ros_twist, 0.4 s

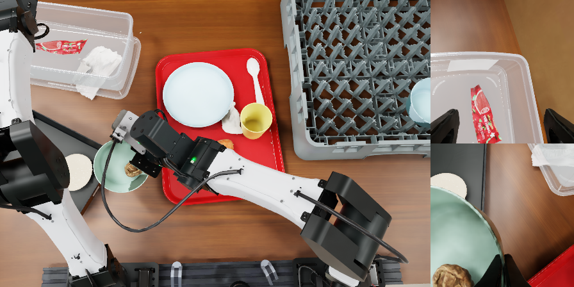R 282 189 139, 38 61 -69, 86 -51 3, 4. L 551 454 211, 56 48 -68, 83 -31 46, 66. Camera 43 32 891, 30 -2 -95, -3 -100 1

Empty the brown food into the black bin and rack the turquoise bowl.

right_twist: {linear: {x: 0.013, y: 0.106, z: 0.009}, angular: {x: -0.01, y: -0.29, z: 0.21}}
right_gripper: {position: 0.000}
left_twist: {linear: {x: -0.101, y: 0.043, z: 0.035}, angular: {x: 0.15, y: 0.22, z: -0.21}}
left_gripper: {position: 0.066}
